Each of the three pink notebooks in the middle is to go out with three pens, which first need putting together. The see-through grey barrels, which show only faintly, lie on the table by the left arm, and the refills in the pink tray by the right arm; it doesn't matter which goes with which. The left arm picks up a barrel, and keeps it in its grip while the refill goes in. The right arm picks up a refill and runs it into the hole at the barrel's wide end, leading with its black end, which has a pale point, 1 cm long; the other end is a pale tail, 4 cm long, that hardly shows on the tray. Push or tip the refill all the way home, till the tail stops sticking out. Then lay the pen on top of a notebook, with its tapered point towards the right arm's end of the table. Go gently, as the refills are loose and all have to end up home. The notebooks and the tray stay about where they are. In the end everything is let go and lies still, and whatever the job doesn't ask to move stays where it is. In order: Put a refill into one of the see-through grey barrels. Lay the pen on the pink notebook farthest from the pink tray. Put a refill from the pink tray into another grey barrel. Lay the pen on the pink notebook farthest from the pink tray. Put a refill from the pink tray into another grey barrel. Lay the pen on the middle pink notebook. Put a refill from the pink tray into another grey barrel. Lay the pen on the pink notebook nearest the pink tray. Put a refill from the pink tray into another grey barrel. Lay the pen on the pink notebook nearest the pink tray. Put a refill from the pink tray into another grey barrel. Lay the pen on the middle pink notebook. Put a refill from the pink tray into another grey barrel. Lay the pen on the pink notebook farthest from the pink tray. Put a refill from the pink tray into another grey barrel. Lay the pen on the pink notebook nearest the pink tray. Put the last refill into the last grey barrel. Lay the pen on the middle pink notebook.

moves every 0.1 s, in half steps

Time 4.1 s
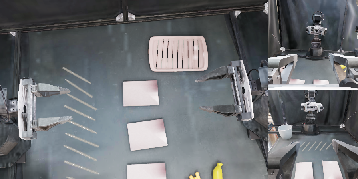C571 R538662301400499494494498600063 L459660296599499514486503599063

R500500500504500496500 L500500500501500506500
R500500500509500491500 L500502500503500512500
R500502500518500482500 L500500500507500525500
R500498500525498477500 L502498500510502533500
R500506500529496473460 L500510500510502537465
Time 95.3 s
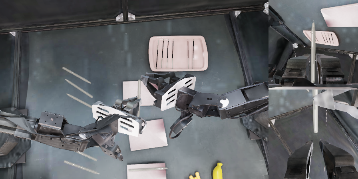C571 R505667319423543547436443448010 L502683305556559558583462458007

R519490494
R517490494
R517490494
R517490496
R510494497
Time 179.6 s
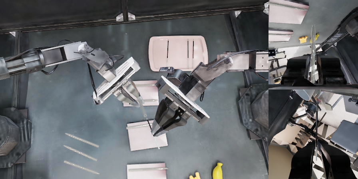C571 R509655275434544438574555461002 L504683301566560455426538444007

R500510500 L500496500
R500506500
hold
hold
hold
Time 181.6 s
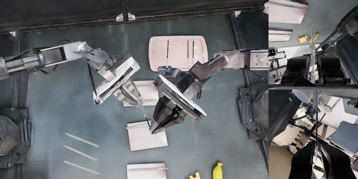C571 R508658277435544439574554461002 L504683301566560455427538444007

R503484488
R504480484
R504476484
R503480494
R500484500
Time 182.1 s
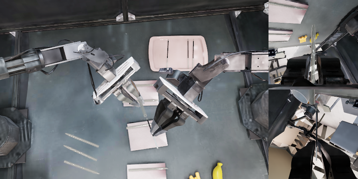C571 R508658276436546438575553461002 L504683301566560455427538444007

R498488504
R497494510
R497496510
R497498508
hold
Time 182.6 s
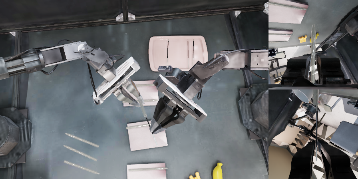C571 R508658277435544438574554461002 L504683301566560455427538444007

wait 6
R500500502
hold
R500502504
R500504504
R499506506
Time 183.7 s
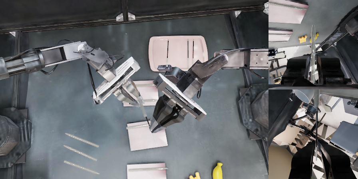C571 R508658278435544438574555461002 L504683301566560455427538444007

R499506506
R498506504
R500508504
R500506504
R500504504
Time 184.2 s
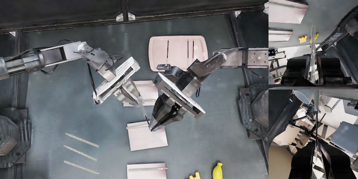C571 R507659279435544438574555461002 L504683301566560455427538444007

R500504502
hold
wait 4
R500504502
R499508506
R496514514
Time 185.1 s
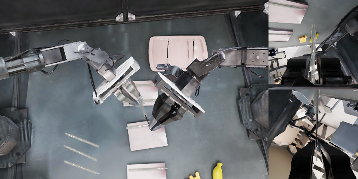C571 R507660279435544438574555461002 L504683301566560455427538444007

R496520520
R493524525
R493524523
R493524523
R493522523
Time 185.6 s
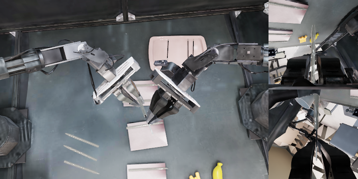C571 R506666285435544438574555461002 L504683301566560455427538444007

R496516518
R499512512
R500506504500500500514
R500502502500500500508
hold
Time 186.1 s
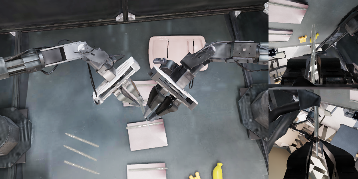C571 R505668287435544439574555461010 L504683301566560455427538444007

hold
hold
hold
hold
R506496505
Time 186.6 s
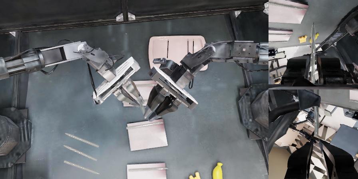C571 R505668287435544439574555461010 L504683301566560455427538444007

R511492509
R517488514
R519484514
R519484512
R517486512
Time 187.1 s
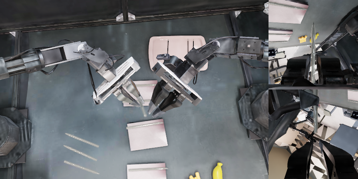C571 R508666290435544439574555461010 L504683301566560455427538444007

R515488510
R513488511
R515490510
R513490508
R508492503
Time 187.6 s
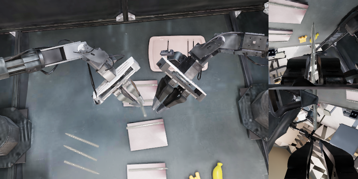C571 R511665292435544438574555461010 L504683301566560455427538444007

R504494502
R502494500
R502494500
R502494500
R502494500
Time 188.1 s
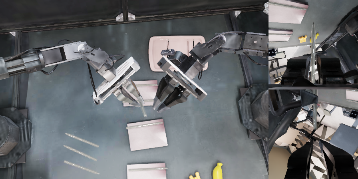C571 R511664292435544439574555461010 L504683301566560455427538444007

hold
hold
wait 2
R505502509504500496500 L500498500504502500494
R510502519509500491500 L500500498510506503494
R521498543518500482500 L502500498524514505494
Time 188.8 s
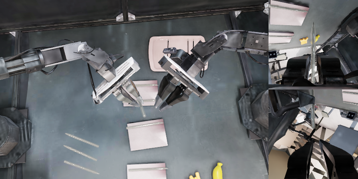C571 R513665294437549440577552462010 L503684301564563456425539447007

R532496560527498477500 L505496494534520506494
R523494547522498484500 L507494495524516503494
R527496549519498488500 L509498493520514502494
R532498556520498486500 L509504495522514504494
R538498573522498482500 L509508493523516507494
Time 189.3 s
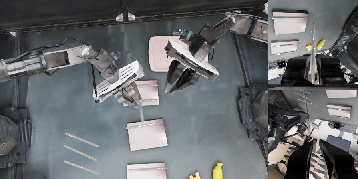C571 R520666306446567448584545471010 L503684300556573461418544464007

R526496553515500490500 L507506493518512504494
R526506551515498488500 L509508495518512504494
R530516558516498486500 L511512493519514506494
R534520570518498484500 L511514489521518506494
R524518555513498487500 L509512489515514506494
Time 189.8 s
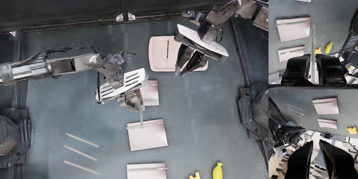C571 R528668318455578457589539476010 L503686298549580466413544479007

R525524551513498487500 L509514491517514506494
R526534553516496486500 L511518493519516506494
R531542564518498486500 L511522489521518506494
R523532551513498489500 L511518491516514504494
R523538547511498489500 L509518491515516506494
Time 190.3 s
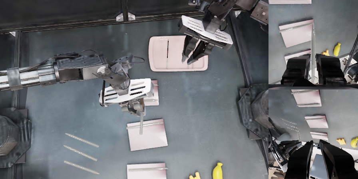C571 R534675330462586465592533481010 L504690296541586471409541493007

R527548549512496485500 L511518493519518506494
R532558556514498483500 L511522489521522506494
R525548543509500487500 L511516491516516504494
R524548541509498487500 L511516493515516506494
R527554545512498485500 L509520495517520508494
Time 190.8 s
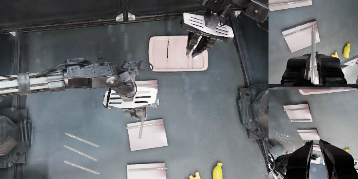C571 R539684340471592473595526485010 L505695294533591476407536509007

R532562554514498483500 L511522491519522508494
R525548543509498487500 L509516491515518506494
R526550541509498487500 L511514491515518506494
R527556547512498485500 L511518493517520508494
R532564552514498483500 L511522491519522508494
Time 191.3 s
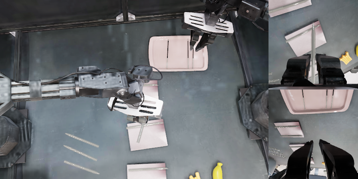C571 R545695350480596481598518487010 L505700291523596482407527525007

R526550541511498487500 L511516491513518506494
R524554537512498485500 L511516491513518506494
R524564537514496481500 L511518493515520508494
R528574541516496480500 L511520491517522510494
R519556530514498485500 L509514491513518508494
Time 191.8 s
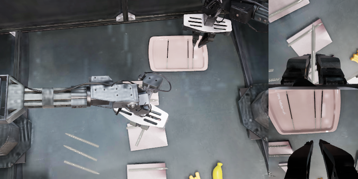C571 R551707359491599491599508490010 L506705289514598489410517540007

R516562520512498485500 L509516491513520508494
R514572518512498485500 L511520491515524510494
R513576513512496485500 L511520489515524512494
R505572507507496491500 L514524485515530512494
R504570500503498494500 L514528483515534514494
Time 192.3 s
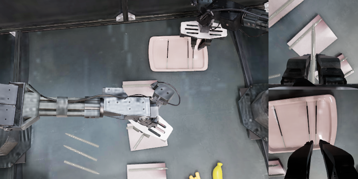C571 R553721363499600499600500490010 L507710286503600496418505557007

R502554496 L514534483513540509494
R501538494 L514534481508544503494
R500520496 L516532482504546498494
R501512494 L516532482504546496494
R501508494 L514530483502546496494
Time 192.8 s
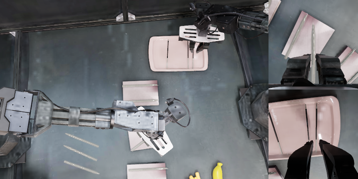C571 R553726363500600499600500490010 L509719282499600499443500582007

R501508494 L512530485502546498494
R501506494 L507526489502544498494
R501506494 L505522492502544498494
R501504494 L503522494502544498494
R500504496 L502526498502542500494
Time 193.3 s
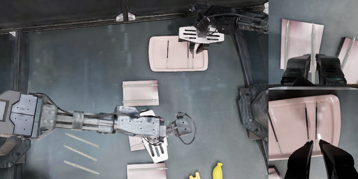C571 R553727363501600499600499491010 L510724280500600499475501597007

L500528500502526500494
L500524500502514500494
L500520500502508500494
L500516500502506500494
L500516500
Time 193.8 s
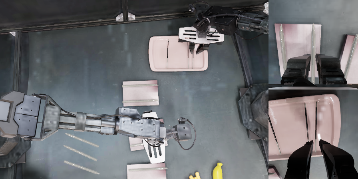C571 R553727363501600499600499491010 L510728280500600499484501599007

L500518500
L500514500
L498510500
L500506500
L500504500
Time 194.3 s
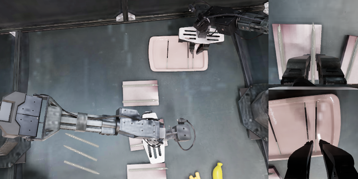C571 R553727362501600499600499491010 L510730280500600500484500599007

hold
hold
hold
L500500500502500500514
L500500500502500500514
L500500500500500500510
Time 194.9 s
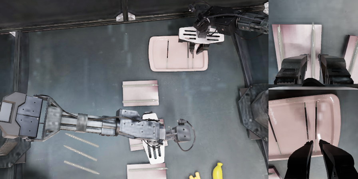C571 R553727362501600499600499491010 L510730280500600501485499599019

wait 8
R500504500 L500494500
R500508500 L500486500
R500518500 L500466500
R502528500500502498500 L502448500500496498500
R500532500 L502442500501484494500
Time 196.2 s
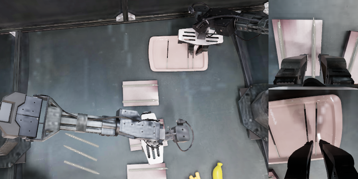C571 R553730363501600499599499490010 L508729280496600501483499599019

R502532500 L502438500501474492500
R500522498 L492452501501464492509
R500514498 L480468500501458494509
R500508498 L472476501501456494505
R500504500 L470480503500456496500
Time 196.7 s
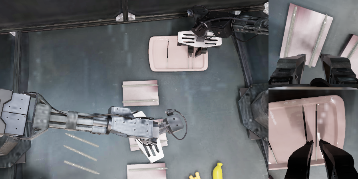C571 R553734363501600499599499490009 L504724280498600500454499589028

L468480502500456496500
L466482502500456496500
L465482504501456494500
L465484504500456496500
R500504498500500500490 L465486504500456496500
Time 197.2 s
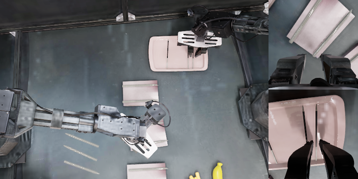C571 R553734363501600499599499490006 L496723280498600500426499567028

R500504498500500500490 L465486504500456496500
R502502498 L465488504500456496500
R502500496 L465488506500454496500
L463488506500454498500
L463490506502456498500
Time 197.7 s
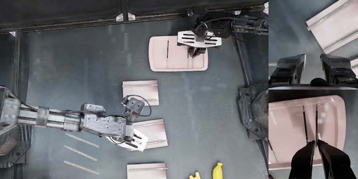C571 R553734363501600499599499490002 L488723280499600499407499537028

L463492506502456498500
L461492506500456498500
L461492506500456498500
L461494508500456498500
L461496508500454500500
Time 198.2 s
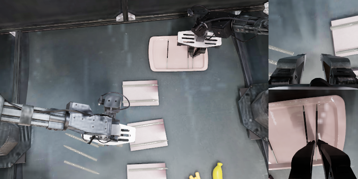C571 R553734363501600499599499490002 L479722281500600499400500502028

L461496508500454500500
L461496506502454500500
L459496506502454500500
L459498506502456500500
L459498506500458500500
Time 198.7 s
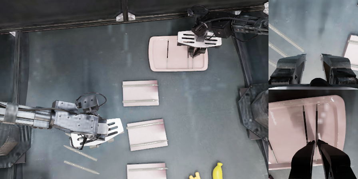C571 R553734363501600500599499490002 L471721281501600499406500466028

L459500506500458500500
L457502505500456500500
L457502507502454502500
L457502507502454502500
L457502505500456502500
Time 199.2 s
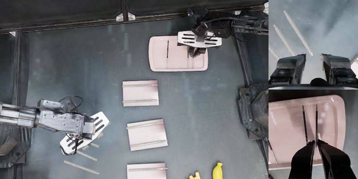C571 R553734363501600499599499490002 L463721282502600499424501435028

L457504505500456502500
L471506505500472502500
L473508505500474502500
L473510505500472502500
L473510505502472502500
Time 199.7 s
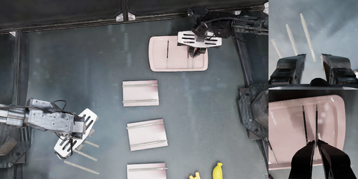C571 R553734363501600499599499490002 L457722282503600499442501418028

L479510504502482504500
L479510504500482504500
L481510504500478502500
L479510504500474502500
L482510502500480504500
